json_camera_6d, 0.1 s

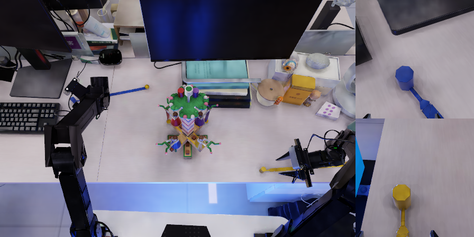R 371 172 894, -80 28 52, -4 -91 42, 45. L -403 -76 1031, -71 -8 70, 46 -81 37, 45. Camera 945, -3 -43 -90
{"right": {"position": [0.371, 0.172, 0.894], "rotation": [-0.592, -0.316, -0.741, -0.045, -0.905, 0.422], "gripper": 0.045}, "left": {"position": [-0.403, -0.076, 1.031], "rotation": [-0.533, -0.586, -0.610, 0.460, -0.806, 0.373], "gripper": 0.045}}

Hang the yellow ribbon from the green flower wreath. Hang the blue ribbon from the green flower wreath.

{"right": {"position": [0.365, 0.174, 0.897], "rotation": [-0.591, -0.306, -0.746, -0.067, -0.903, 0.424], "gripper": 0.046}, "left": {"position": [-0.408, -0.076, 1.036], "rotation": [-0.528, -0.595, -0.606, 0.475, -0.798, 0.370], "gripper": 0.046}}
